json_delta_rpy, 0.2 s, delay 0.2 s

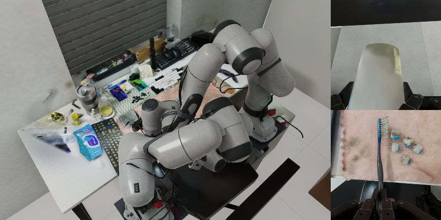R 204 137 38, 1 -4 -100, 9 -99 4, 9. L 194 -42 -81, 84 -6 -53, 8 100 0, 80. Camera -364 530 1176, 49 -40 -77, -63 -78 0

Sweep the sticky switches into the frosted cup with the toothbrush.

{"right": {"position": {"x": 0.1, "y": -9.8, "z": 0.7}, "rotation": {"roll": 0.3, "pitch": -0.3, "yaw": 0.0}, "grip": 0.00}, "left": {"grip": 0.45}}
